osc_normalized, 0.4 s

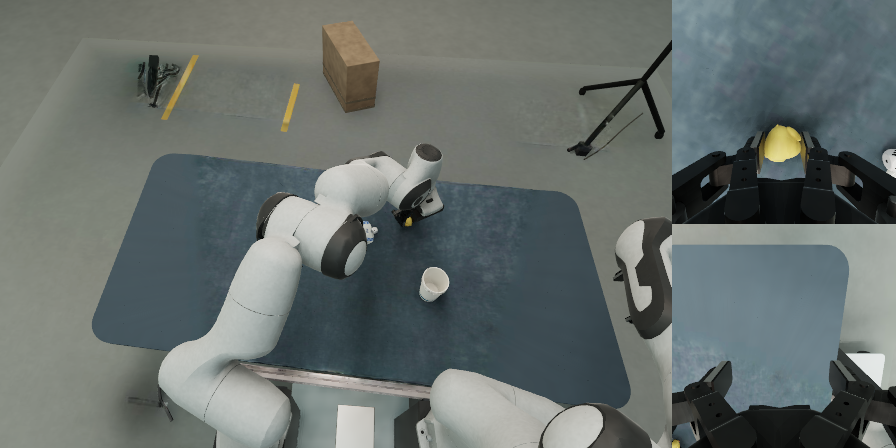R 255 -555 318, 0 0 -100, -100 0 0, 85. L 600 -144 27, 0 0 -100, -51 86 0, 32. Camera -96 49 1130, 51 3 -86, 8 -100 1

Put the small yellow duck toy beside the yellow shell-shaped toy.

[0.000, 0.000, 0.000, 0.000, 0.000, 0.000, -1.00, -0.043, 0.065, 0.248, 0.000, -0.005, 0.057, 1.00]
